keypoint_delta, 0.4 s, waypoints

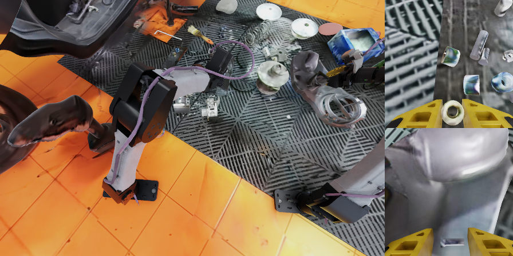R 583 528 404, -48 70 53, 75 1 66, 30. L 76 540 432, 14 73 67, 98 0 -20, 17. Camera 565, -3 95 31, 100 3 0

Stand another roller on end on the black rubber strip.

R491459502511502509503496503 L476453512491485516524486509
